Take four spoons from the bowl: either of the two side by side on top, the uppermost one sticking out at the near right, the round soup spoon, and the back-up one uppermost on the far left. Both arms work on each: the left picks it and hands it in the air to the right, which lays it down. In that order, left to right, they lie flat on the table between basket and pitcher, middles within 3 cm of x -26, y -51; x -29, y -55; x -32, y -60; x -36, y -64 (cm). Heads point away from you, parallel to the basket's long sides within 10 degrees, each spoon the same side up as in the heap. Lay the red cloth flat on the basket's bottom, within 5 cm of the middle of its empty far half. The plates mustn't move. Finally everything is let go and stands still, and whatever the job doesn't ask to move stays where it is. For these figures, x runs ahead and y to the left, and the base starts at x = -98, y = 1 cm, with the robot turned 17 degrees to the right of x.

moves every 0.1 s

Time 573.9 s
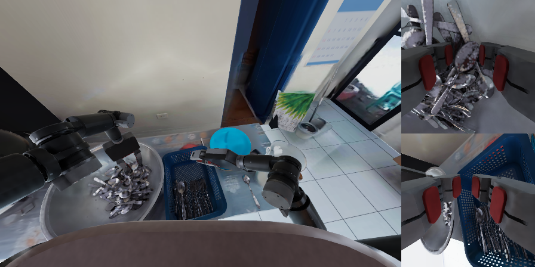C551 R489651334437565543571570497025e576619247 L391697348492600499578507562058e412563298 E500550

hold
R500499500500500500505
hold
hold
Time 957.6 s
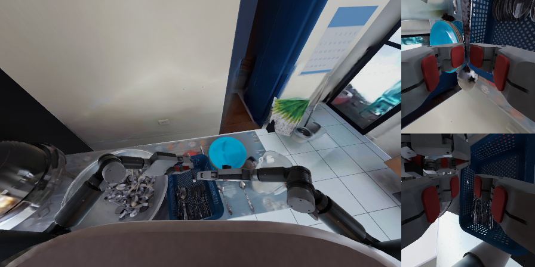C551 R498668317427564525568570519032e608620246 L483680337567568528433573484010e395619251 E500550

hold
R500499500500500500506
hold
hold
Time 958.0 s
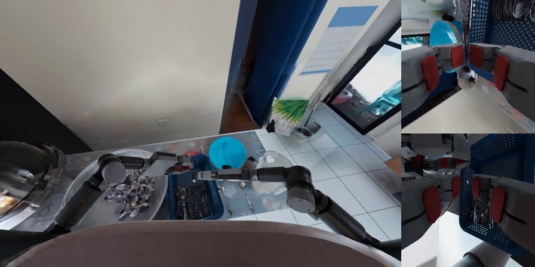C551 R498668317427564525568570519032e608620246 L483680337567568528433573484010e395619251 E500550

R500499500500500500507
hold
hold
hold
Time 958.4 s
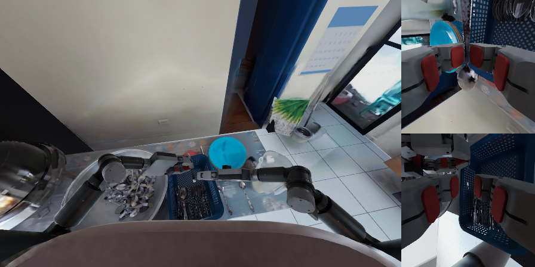C551 R498668317427564525569570519036e608620246 L483680337567568528433573484010e395619251 E500550

hold
hold
hold
R500500500500500500506
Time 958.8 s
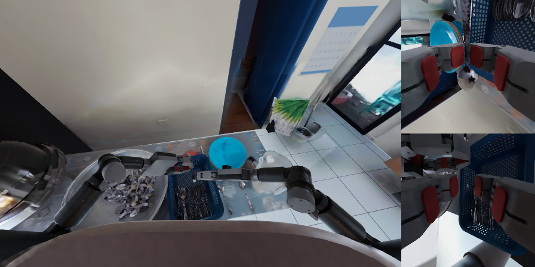C551 R499668317427564525569570519035e608620246 L483680337567568528433573484010e395619251 E500550

hold
hold
R500500500500500500506
hold
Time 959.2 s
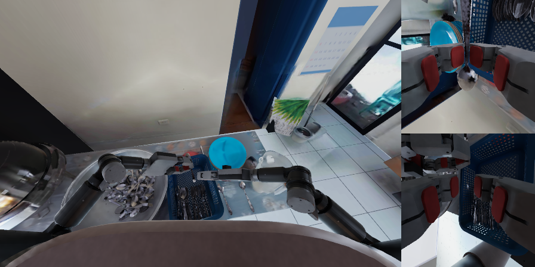C551 R499668317427564525569570519032e608620246 L483680337567568528433573484010e395619251 E500550

hold
R500499500500500500506
hold
hold
